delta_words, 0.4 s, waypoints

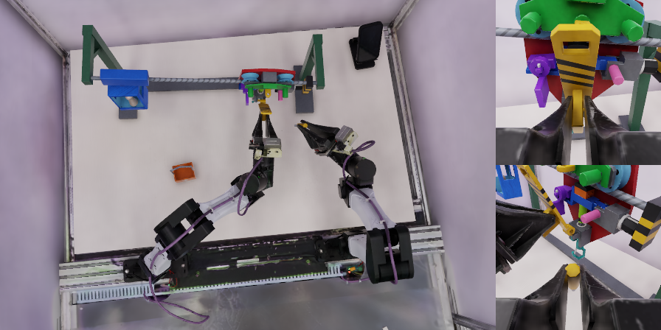R 161 1124 326, -76 -26 59, 62 -1 79, 12. L 52 1111 355, 3 -35 94, 100 5 -1, 10. Camera 1391, 1 98 19, 100 -1 0

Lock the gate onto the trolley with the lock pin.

R right 0 tipaway 0 close 12 L left 2 up 2 away 2 tipaway 1 close 10
